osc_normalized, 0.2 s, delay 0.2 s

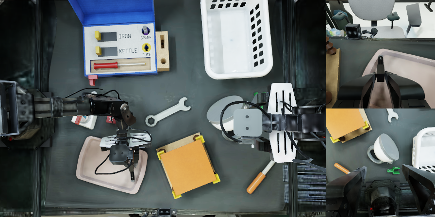R -6 -206 279, 0 25 -97, 100 1 0, 64. L -146 107 49, -85 -8 -52, -7 100 -3, 13. Camera 0 -2 857, 4 1 -100, 0 -100 -1

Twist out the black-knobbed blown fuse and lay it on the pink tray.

[0.000, 0.000, 0.000, 0.000, 0.000, 0.000, -1.00, -0.002, 0.000, 0.004, 0.000, 0.000, 0.000, 1.00]
